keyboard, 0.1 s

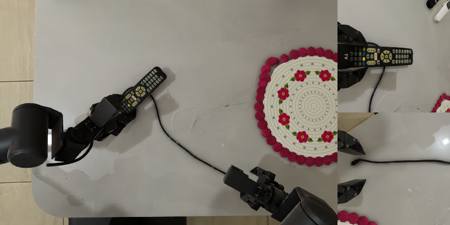R 276 862 -166, 0 100 0, 48 0 88, 56. L -94 868 60, 45 78 43, 69 0 -72, 48. Camera 902, 4 100 4, 100 -4 0

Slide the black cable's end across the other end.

R> a1 f2 s2 e1 x7 L> x43
